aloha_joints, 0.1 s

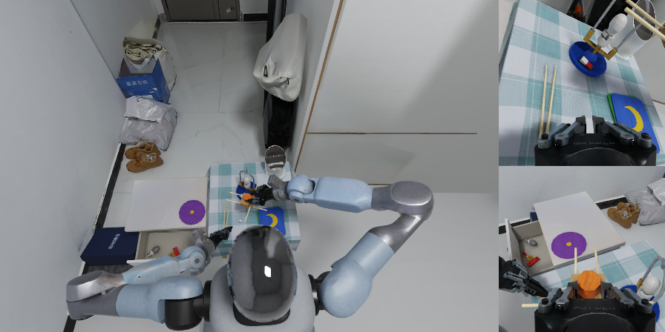R joints 52 41 -95 118 91 -21 -3, 434 18 253, 25 66 -71, 93 -37 -1, 32. L joints 38 -18 43 -130 -96 -9 -28, 357 111 93, 62 -46 -64, -10 -85 51, 12. Camera -81 20 1327, 54 -1 -84, -5 -100 -2
[0.655, -0.307, 0.759, -2.263, -1.668, -0.151, -0.490, 0.11, 0.900, 0.720, -1.662, 2.055, 1.584, -0.370, -0.060, 0.31]

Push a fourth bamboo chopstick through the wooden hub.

[0.670, -0.351, 0.799, -2.287, -1.540, -0.153, -0.685, 0.10, 0.900, 0.720, -1.662, 2.055, 1.584, -0.370, -0.060, 0.00]
